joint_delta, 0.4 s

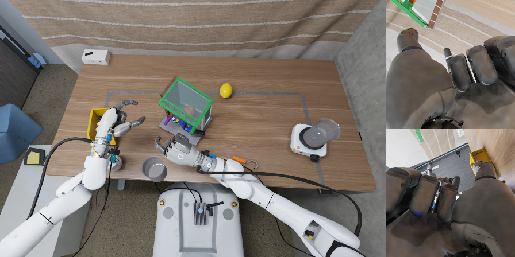R joints -44 -39 -58 -104 -104 -8 -30, 431 133 144, 78 48 -40, -4 -59 -80, 34, tips -56 -140 237, -53 -183 238, -26 -143 137, -5 -145 133, 14 -152 126. L joints 79 67 13 -116 -12 -7 35, 513 227 220, 49 -74 -45, 86 49 13, 57, tips -66 136 219, -66 205 220, -29 154 120, -8 155 117, 11 162 110. Camera 146 2 863, 42 2 -91, 2 -100 -2

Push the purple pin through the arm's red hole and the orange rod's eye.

R502405499383483554518503t500500500i500500500l500500500 L501498499500501500499503t500500500i500500500m500500500
